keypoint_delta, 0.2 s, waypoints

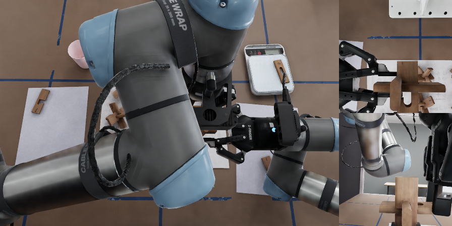R 78 547 152, -100 0 1, 1 -4 100, 28. L 60 510 194, 0 100 -5, -100 0 0, 28. Camera 809, 1 94 34, 100 -1 0

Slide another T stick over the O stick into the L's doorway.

R490492500500513528499515472 L500500500528500500472500500
